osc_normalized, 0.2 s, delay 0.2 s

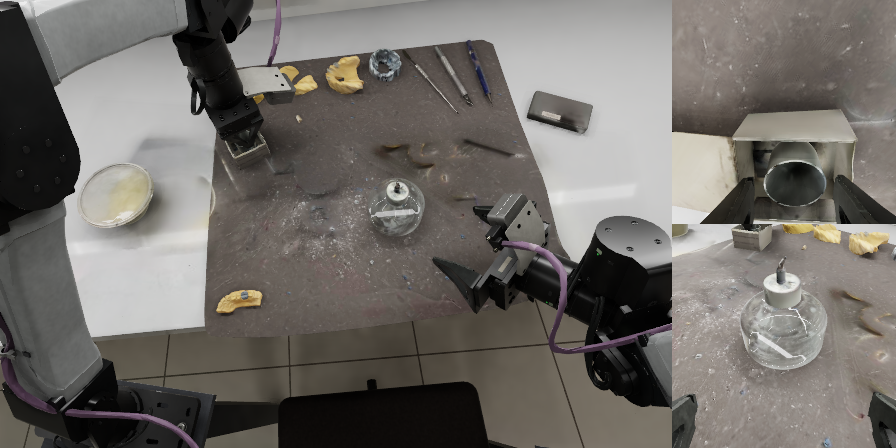R 274 -102 61, 51 79 -36, 84 -54 0, 89. L 430 246 49, 2 0 -100, -81 -59 -2, 40. Camera 58 4 556, 40 12 -91, 14 -99 -7

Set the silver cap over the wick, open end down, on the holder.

[0.000, 0.000, 0.000, 0.000, 0.000, 0.000, -1.00, -0.001, 0.003, 0.002, 0.004, 0.006, 0.001, 0.15]
